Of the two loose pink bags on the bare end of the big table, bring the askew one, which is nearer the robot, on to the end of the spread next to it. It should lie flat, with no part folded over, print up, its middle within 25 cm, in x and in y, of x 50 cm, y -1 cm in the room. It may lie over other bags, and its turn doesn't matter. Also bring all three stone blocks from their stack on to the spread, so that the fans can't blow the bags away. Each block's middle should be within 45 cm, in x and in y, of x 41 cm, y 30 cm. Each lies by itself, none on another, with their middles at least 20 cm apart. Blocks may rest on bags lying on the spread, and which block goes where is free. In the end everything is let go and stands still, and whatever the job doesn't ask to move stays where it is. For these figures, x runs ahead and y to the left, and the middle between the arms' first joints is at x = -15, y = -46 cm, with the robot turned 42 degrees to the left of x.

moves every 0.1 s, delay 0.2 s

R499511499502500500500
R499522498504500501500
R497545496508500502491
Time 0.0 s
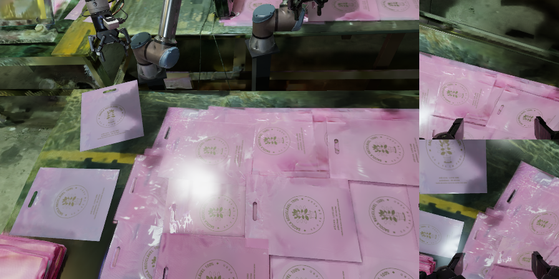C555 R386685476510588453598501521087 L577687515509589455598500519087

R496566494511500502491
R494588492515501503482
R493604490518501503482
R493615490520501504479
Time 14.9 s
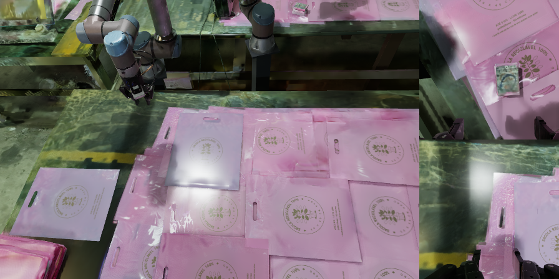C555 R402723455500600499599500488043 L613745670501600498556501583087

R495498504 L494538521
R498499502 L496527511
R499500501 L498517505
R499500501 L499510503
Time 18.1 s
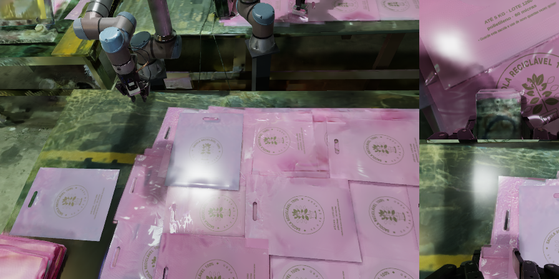C555 R400723457500600499599500488043 L609778678499600500556500583057

L500500500500499500460
hold
hold
hold
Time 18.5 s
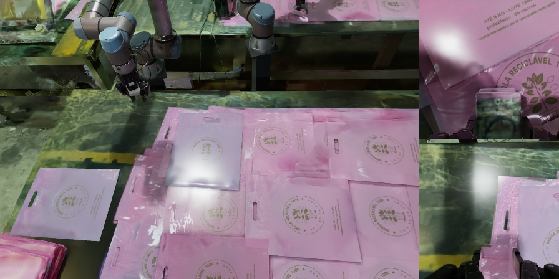C555 R400723457500600499599500488043 L609778678500600500556500583057

hold
hold
hold
hold
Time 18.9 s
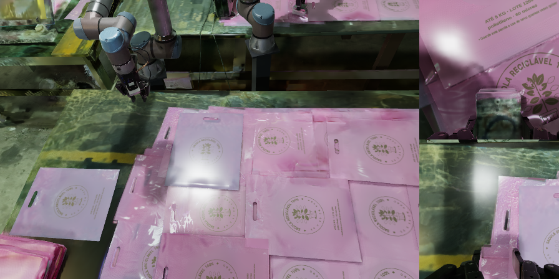C555 R400723457500600499599500488043 L609778677499600500555500584057

hold
L500489500
L500479499
L503461488
L507446477
L513450450500505500490
L518459426500510500490
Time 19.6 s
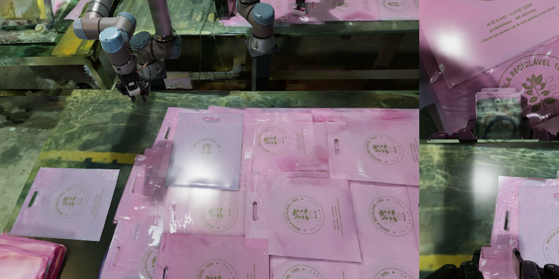C555 R400723457500600499599500488043 L609772676499600500555501584057

L522473406500513500490
L524486392500515500490
L524494385500515500490
L524499382500515500490
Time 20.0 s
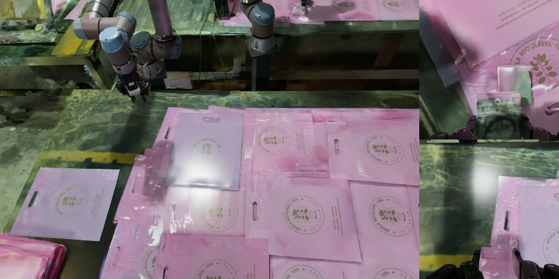C555 R400723457500600499599500488043 L614762658499600500561500579057

L522501380500515500490
L520502379500515500490
L514502378500515500490
L508502377500514500490
